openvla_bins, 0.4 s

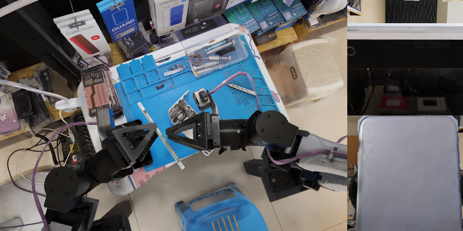R -1 39 502, -100 3 1, 2 17 98, 89. L -45 33 505, 82 -56 10, 0 -18 -98, 78. Camera 745, 0 -16 -99

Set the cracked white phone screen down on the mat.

124 136 127 128 128 127 255 128 128 128 128 128 128 178
